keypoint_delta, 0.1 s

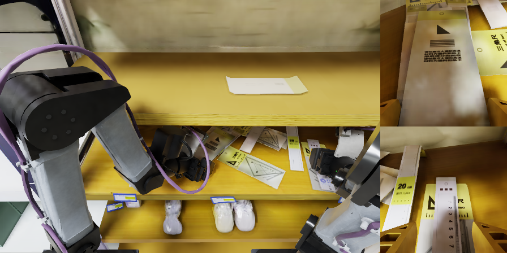R 377 467 419, 15 45 88, 98 2 -18, 45. L 21 507 449, 56 51 65, 77 -1 -64, 73. Camera 526, -1 65 76, 100 1 0

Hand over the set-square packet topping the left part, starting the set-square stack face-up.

R500500500496499501505499499 L497491495498491511507491501
